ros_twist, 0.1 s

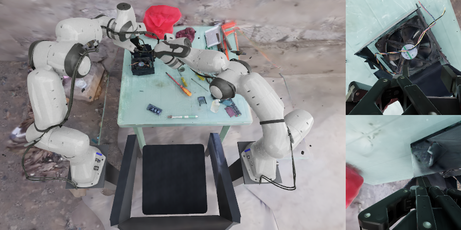R 698 126 86, 43 64 -63, -83 56 0, 4. L 644 222 144, 7 -1 -100, 51 86 3, 55. Camera -287 9 1135, 44 -1 -90, -2 -100 0

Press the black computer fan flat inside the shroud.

right_twist: {linear: {x: -0.046, y: -0.034, z: 0.048}, angular: {x: -0.11, y: 0.10, z: -0.02}}
right_gripper: {position: 0.044}
left_twist: {linear: {x: -0.076, y: 0.098, z: 0.083}, angular: {x: -0.18, y: -0.23, z: -0.23}}
left_gripper: {position: 0.054}
